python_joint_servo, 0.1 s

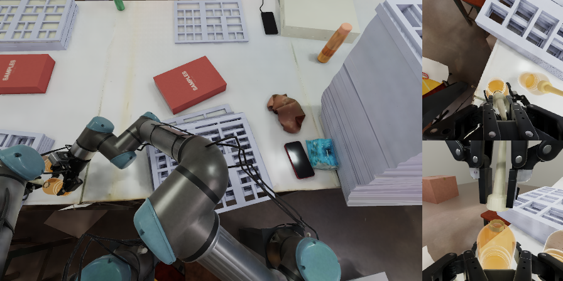R joints 137 -31 68 -139 -28 -256, 281 558 56, -57 68 -47, 77 64 1, 60. L joints 115 -101 126 -115 -90 95, 281 559 153, 0 0 -100, 94 34 0, 26. Camera 133 19 804, 37 -6 -93, -7 -100 4
right.servo_j([2.388, -0.542, 1.180, -2.429, -0.496, -4.462])
right.gripper.move(0.060)
left.servo_j([2.004, -1.761, 2.200, -2.005, -1.573, 1.663])
left.gripper.move(0.026)

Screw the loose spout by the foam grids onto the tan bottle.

right.gripper.move(0.020)
left.servo_j([2.007, -1.766, 2.191, -1.992, -1.576, 1.082])
left.gripper.move(0.000)
